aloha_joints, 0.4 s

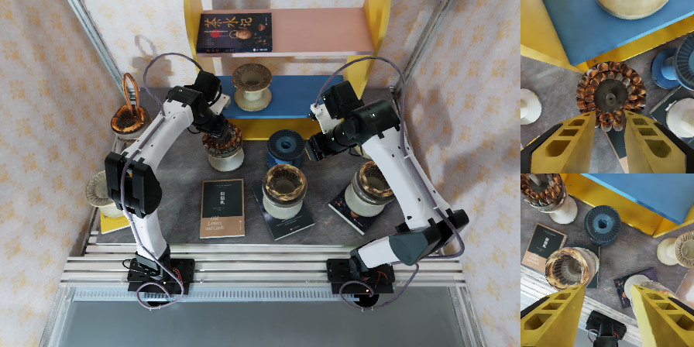R joints 26 82 97 -82 1 0, 270 -174 283, 36 17 -92, 44 -90 1, 56. L joints -18 107 102 -62 0 0, 408 141 188, 35 -14 -93, -37 -93 0, 30. Camera -177 -13 949, 48 1 -87, 0 -100 -1
[-0.321, 1.866, 1.780, -1.085, 0.007, 0.006, 0.33, 0.449, 1.430, 1.699, -1.431, 0.019, -0.003, 0.60]

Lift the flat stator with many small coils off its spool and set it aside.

[-0.327, 1.883, 1.757, -1.040, 0.002, -0.001, 0.32, 0.444, 1.438, 1.702, -1.432, 0.017, -0.005, 0.60]
